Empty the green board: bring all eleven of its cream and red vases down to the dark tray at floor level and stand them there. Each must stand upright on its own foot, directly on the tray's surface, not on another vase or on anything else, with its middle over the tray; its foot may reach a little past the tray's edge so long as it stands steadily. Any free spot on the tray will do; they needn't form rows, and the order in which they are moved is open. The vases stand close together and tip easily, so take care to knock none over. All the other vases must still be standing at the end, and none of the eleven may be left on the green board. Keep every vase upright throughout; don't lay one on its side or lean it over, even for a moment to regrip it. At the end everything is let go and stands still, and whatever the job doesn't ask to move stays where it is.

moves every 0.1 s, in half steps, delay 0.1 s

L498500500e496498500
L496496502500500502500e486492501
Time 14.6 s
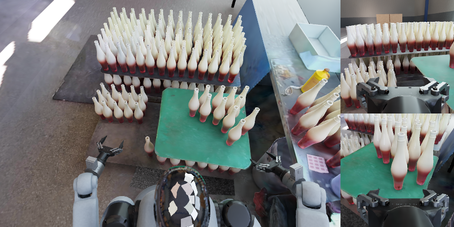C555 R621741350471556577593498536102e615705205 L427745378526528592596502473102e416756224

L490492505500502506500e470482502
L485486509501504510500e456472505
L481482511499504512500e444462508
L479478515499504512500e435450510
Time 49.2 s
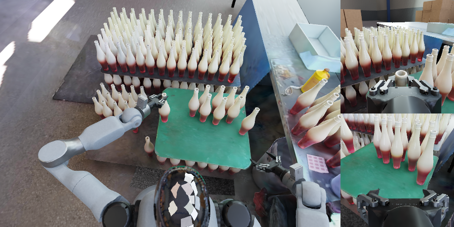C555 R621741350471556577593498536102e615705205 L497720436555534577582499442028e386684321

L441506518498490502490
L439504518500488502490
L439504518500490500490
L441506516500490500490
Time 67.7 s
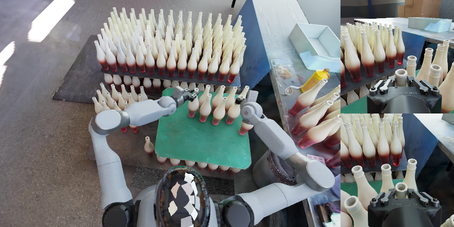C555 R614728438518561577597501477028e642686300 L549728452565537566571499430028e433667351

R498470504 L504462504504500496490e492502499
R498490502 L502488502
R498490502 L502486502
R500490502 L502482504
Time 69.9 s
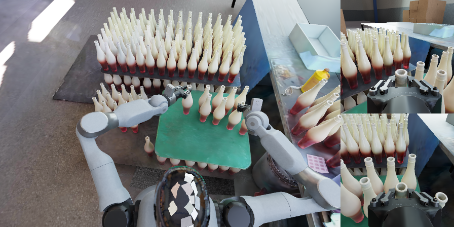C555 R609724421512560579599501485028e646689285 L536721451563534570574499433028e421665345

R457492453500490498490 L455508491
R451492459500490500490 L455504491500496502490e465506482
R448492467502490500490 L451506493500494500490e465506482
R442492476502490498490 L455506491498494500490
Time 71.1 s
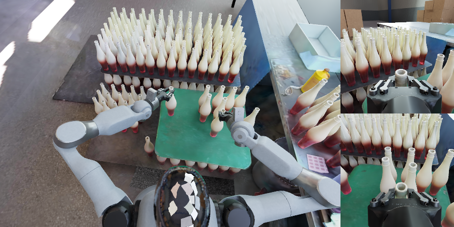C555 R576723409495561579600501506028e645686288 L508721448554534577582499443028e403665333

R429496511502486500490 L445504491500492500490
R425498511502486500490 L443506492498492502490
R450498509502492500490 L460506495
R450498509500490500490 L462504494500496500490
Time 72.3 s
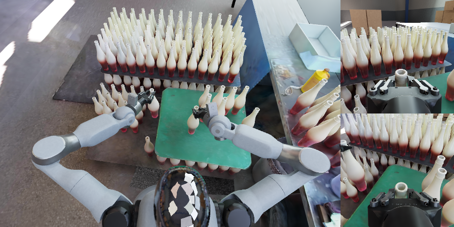C555 R539723413476561576595500530028e635674312 L479721445542534584590499456028e388668319

R449494511502490500490 L463508492498494502490
R437494512502488502490 L453510493500494502490
R441494512502490502490e470474534 L453512493500494502490
R441494512502490500490e468472534 L455514493498494500490
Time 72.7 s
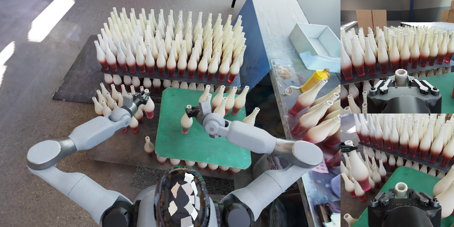C555 R529723415470561574593500537028e631672318 L471722444538534586592500460028e385669314

R443494512502490500490 L455512493498494500490
R443494514502490500490 L455514493500492502490
R441494514502488500490 L457516493500494502490
R439492516502488502490 L459516491498494500490
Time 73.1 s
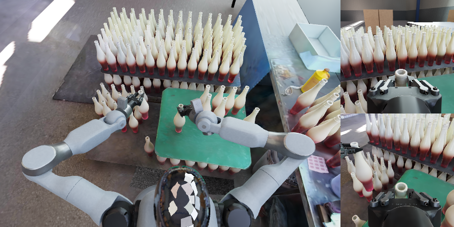C555 R515723417464561571589500545028e623668326 L461724443533534588594500465028e382671309

R441494518502490500490 L455516493498494500490
R443498518500490500490e460480531 L457518493500494500490
R441496520500488500490e460480529 L457520493500494502490
R447494525502490500490 L459522493498496502490
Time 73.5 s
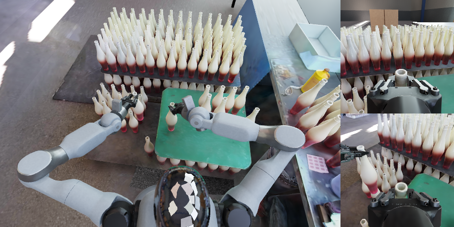C555 R503723419458561567585501553028e616666333 L452726442529534590595499470028e379674305

R448492527502492500490 L459524493498496500490
R446498525500492500490 L458524495498494500490
R444496528502490500490 L458526495500494500490
R448496531502490500490 L460530495500496502490
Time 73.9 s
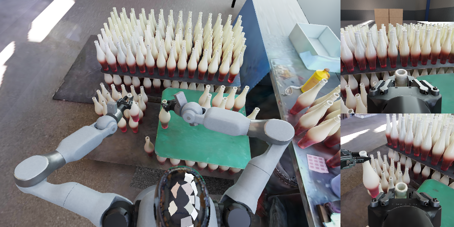C555 R493723423454560565582501558028e609664338 L444729441526534590596499473028e377676301

R450498533500490500490e453484523 L459534493498496500490
R450498535500492500490e449480521 L461534492498494500490
R454496539502494500490 L462534494
R452498539502492500490 L464536494498496502490
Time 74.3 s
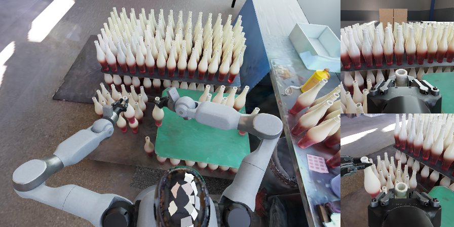C555 R481723429449561561577501564028e599662344 L435734440522534591597499477028e375679297

R452506537502492500490 L462538494
R454516537500494500490 L468540494498496500490
R456520535500494500490e447500521 L466542494
R460528533500494500490e449502519 L470544494498496500490
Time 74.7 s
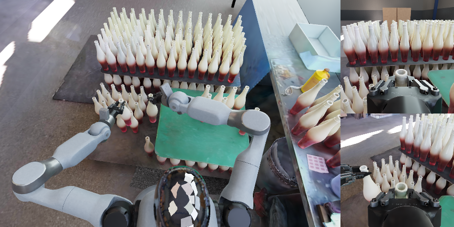C555 R470725436445560558572501569028e589663348 L428740440520534592598499479028e374681296

R462528534502496500490 L470546494
R464532534502496500490 L474548494
R464540530 L474550494498498502490
R470546526500498502490 L476550496
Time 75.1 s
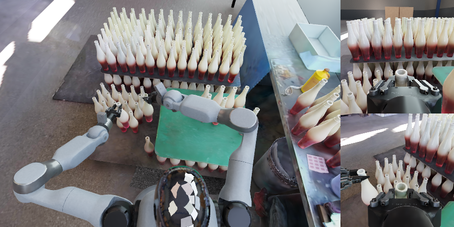C555 R462732441443561555569500572028e580666352 L423747439518534592598499481028e374682295

R473550522500496502490 L480552495
R479554519 L484552495498498500490
R483556517 L484554495
R485558513 L488554495
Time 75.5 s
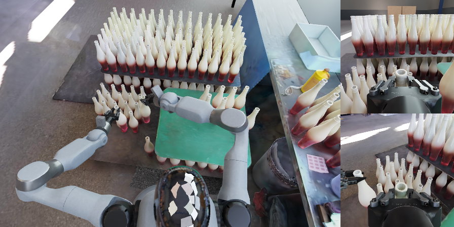C555 R457742445441560554568500574028e574672355 L418756439516534593599499483028e374684297

R487560511500498500490e489556513 L488554495
R491560509e495560510 L490556495
R494560504 L492556497
R492560501 L494558496
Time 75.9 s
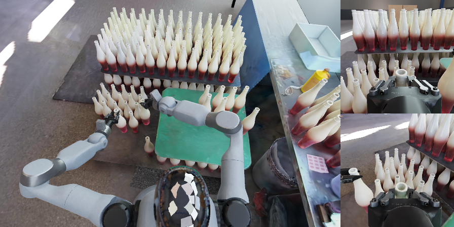C555 R456752447441560554567499574028e571681357 L416763438516534593599499483028e375685300

R494558502 L494556496
R498562502 L496558494
R500562502e496550502 L496558494498498502490
R498562500e496550502 L500558494
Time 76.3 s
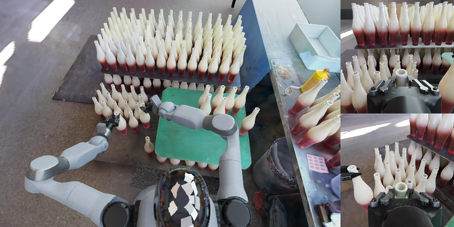C555 R455766447441561553567499574028e569689358 L414774438516533593599499484028e377688305

R496560500 L502556496e509526521
R496564500 L500560496e509528523
R498572500 L500562498
R500578500 L504564498
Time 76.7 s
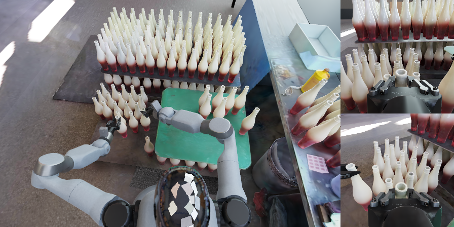C555 R455778447441560553567500574028e567697358 L414784438515534593599500485028e379693310

R500554500 L502548498
R500548500 L502540498
R498546502 L502536500
R498538500 L504532498
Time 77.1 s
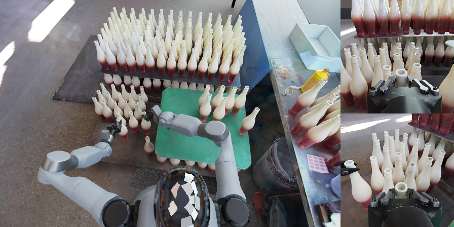C555 R455790447441561553567500574028e564704358 L414793438515534593599500485028e381697315

R498532500 L502528498
R496526502 L502522500
R498530500 L504522498
R498520500 L502516498
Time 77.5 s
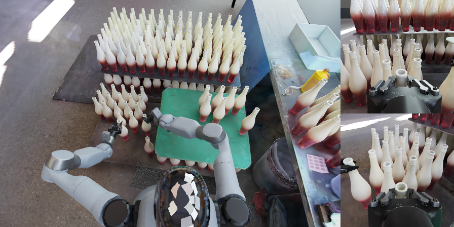C555 R455797447441561553567500574028e562708357 L414797438515534593599500484028e383699317

R498514500e488498501 L502514498e509500515
R498512502e488496501 L504512500e511500515
R498510502 L506514498
R498506506 L502512498
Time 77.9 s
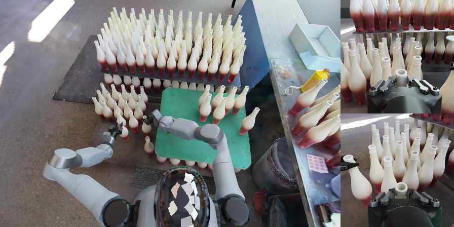C555 R455801447441561553567500574028e560709357 L414799438515534593599500484028e384700319

R498508502 L502514496
R498506498 L502512496
R498504500 L502512498
R496506500 L502512498
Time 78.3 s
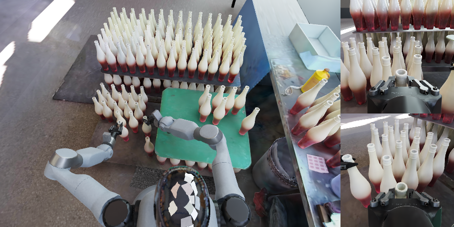C555 R455802447441561553567500574028e559710357 L414800438515534593599500484028e384700320

R496506500 L504510498
R496504500502498502534 L504508498500500498535
R498502500502498502534 L504506498500500498535
R500502500500500500530e494494500 L504508496498502500530
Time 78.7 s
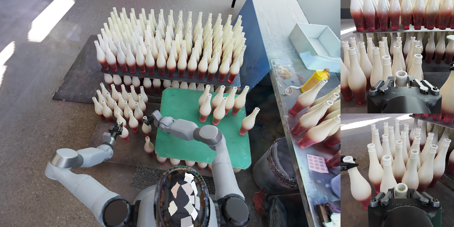C555 R454803447440560553567500574031e558711357 L414801438515533593599499485031e385701320

R500506496500500500511e494494500 L503514492496502502512
L501516492
R500504498 L501516492
R500502496 L501518490
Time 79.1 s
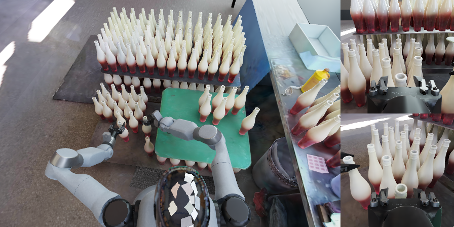C555 R455803448440560554567500574060e558710357 L414799439515532593599499485061e385701320

R500502496 L501518490
R500504496 L501518490
L501518490
L501518490
L501514492
L502508496
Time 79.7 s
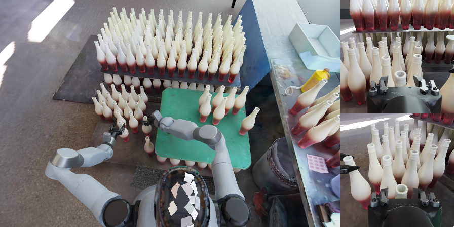C555 R455803447440560554567500574060e558710357 L414801438515534593599500484061e385701320

L500504498
hold
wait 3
R506478494 L499480490
R513458489500502500500 L497458480
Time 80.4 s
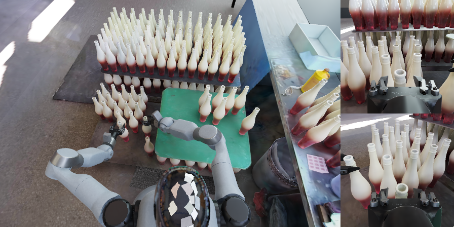C555 R455803447440560554567500574060e558710357 L415802438515534593599500484061e385701320

R531428482500506500500 L512428475500504498500
R546414473498508498500 L530412474500506498500
R566416470498510500500 L563412486502508498500
R580422473500514500500 L592422496502510498500
